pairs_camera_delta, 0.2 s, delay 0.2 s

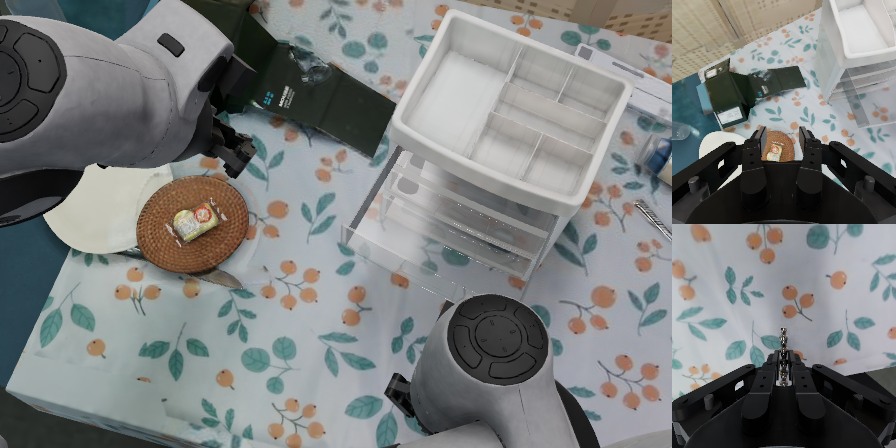R 111 222 783, 0 44 90, 89 41 -20, 11. L -115 -95 710, 22 -5 97, 76 63 -14, 41. Camera 862, 0 -44 -90

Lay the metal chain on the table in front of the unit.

R: position x=+1 y=-4 z=+13 rotation rx=+0.1 ry=+0.0 rz=+0.0 grip=-11 | L: grip=+1
